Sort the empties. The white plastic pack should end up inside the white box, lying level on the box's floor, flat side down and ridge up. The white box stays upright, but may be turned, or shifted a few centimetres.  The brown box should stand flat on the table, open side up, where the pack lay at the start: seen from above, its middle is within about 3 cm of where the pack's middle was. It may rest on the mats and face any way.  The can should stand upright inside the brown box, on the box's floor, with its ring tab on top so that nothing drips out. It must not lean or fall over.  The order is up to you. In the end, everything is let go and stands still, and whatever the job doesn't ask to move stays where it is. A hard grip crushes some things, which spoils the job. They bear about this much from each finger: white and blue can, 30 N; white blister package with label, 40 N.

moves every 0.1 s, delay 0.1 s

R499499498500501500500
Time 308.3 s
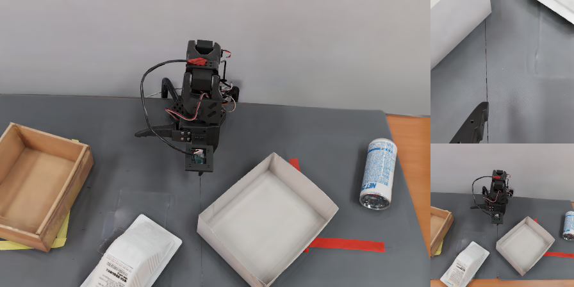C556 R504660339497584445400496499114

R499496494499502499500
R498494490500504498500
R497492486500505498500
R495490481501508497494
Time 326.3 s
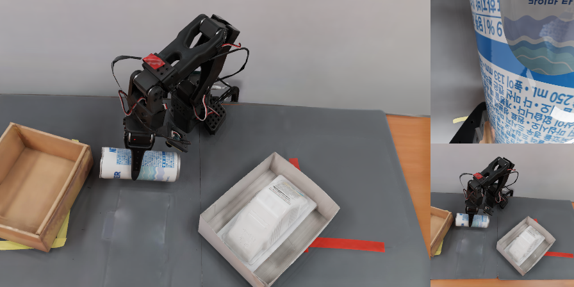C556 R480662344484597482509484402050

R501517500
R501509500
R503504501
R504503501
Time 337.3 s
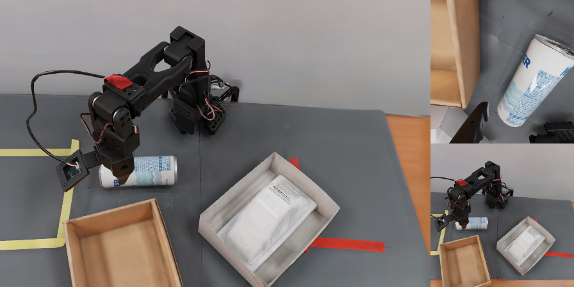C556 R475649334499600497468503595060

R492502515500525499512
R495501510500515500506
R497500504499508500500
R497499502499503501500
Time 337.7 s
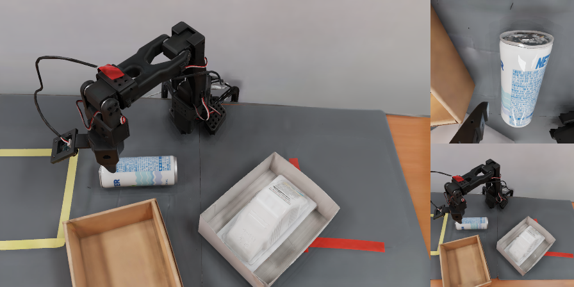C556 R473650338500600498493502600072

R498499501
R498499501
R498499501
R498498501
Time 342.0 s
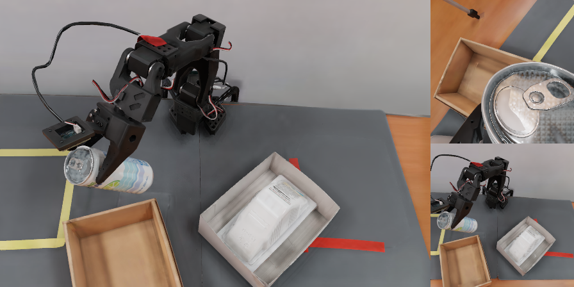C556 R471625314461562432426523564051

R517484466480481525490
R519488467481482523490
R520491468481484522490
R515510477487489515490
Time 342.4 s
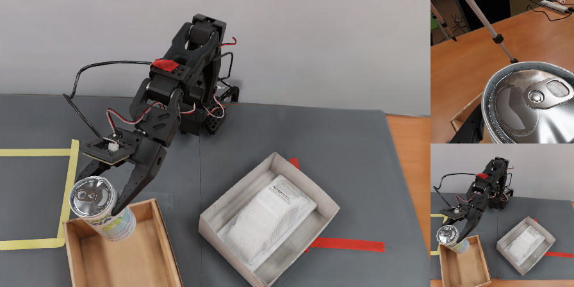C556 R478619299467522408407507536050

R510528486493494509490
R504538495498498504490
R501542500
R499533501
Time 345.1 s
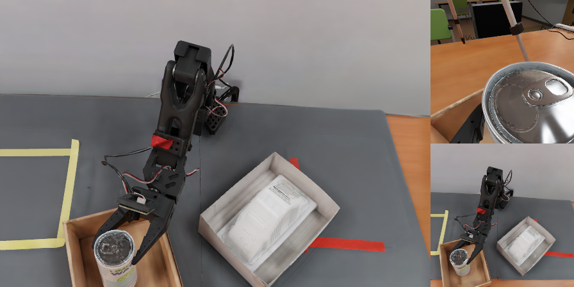C556 R481642295470507405405502530050

hold
R500503500
R500502500
R500502500500500500529
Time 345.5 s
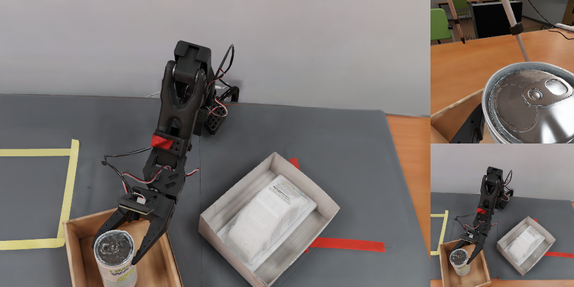C556 R481642295470507405405502530050

R500501500500500500529
R501501500500500500523
R500500500500500500506
hold
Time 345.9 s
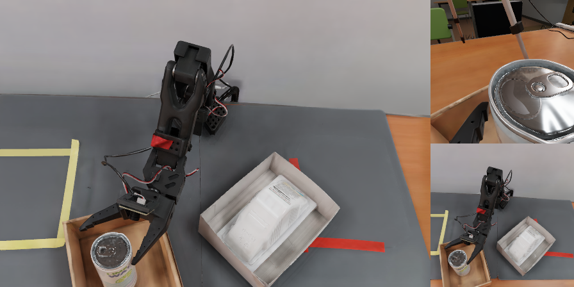C556 R481642295470507405405502530077

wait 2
R504497506
R508495511500498500500
R510486518502498500500
R512478522503498499500
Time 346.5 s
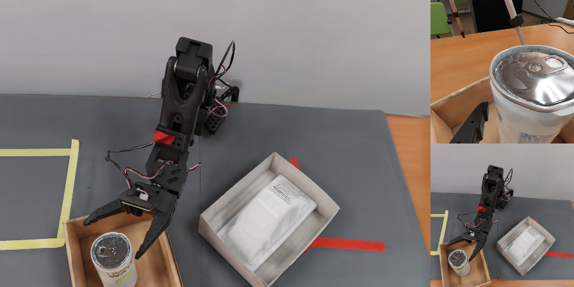C556 R483642299471512405405502530077

R511476522503498499500
R510477521503498499500
R508482516502499499500
R505487510
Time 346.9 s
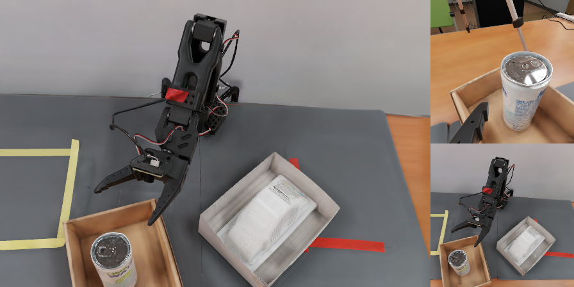C556 R486633307472518406404502528077

R503495505
R502498502
R502500501
R502499500
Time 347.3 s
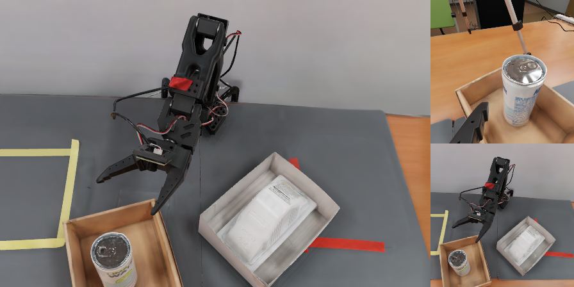C556 R487633308472519406404502528077

R502499500
R502499500
hold
hold
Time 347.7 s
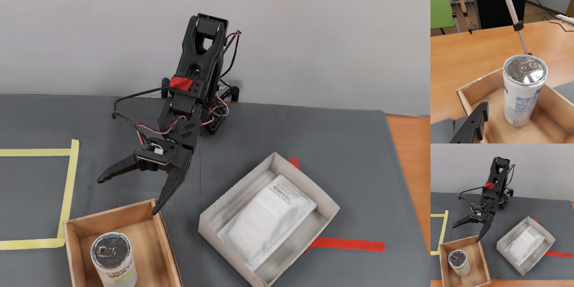C556 R487632308473518405404502528077

hold
hold
hold
hold
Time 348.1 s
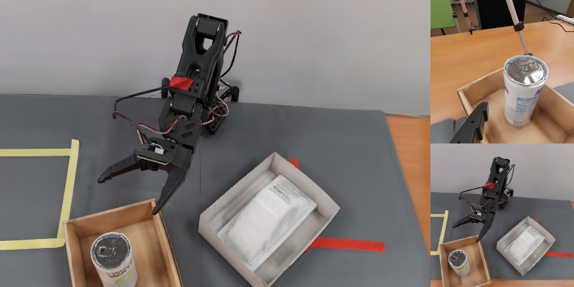C556 R487632308473518405404502528077

hold
hold
hold
hold
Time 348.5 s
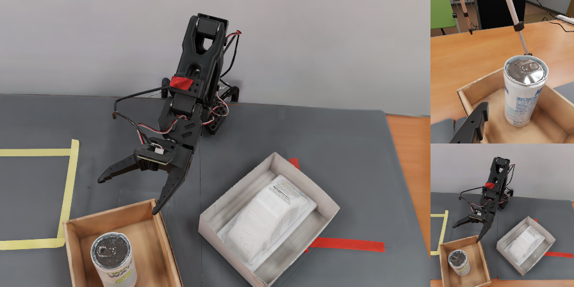C556 R487632308473518405404502528077

hold
hold
hold
hold
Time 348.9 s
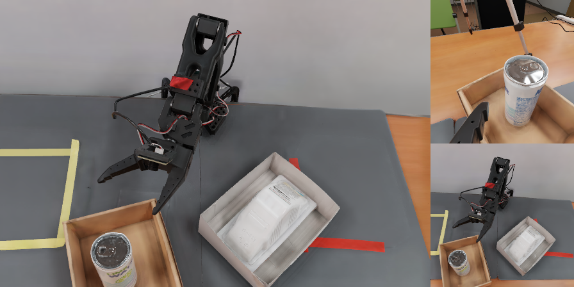C556 R487632308473518405404502528077

done
